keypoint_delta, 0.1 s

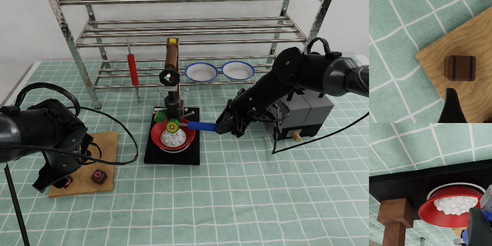R 88 420 389, -53 84 13, -25 0 -97, 20. L -269 458 285, -34 92 20, 46 -2 89, 43. Camera 528, 0 72 69, 100 1 0

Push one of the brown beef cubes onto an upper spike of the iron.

R500500500495500481505500519 L497503495490499494494495502
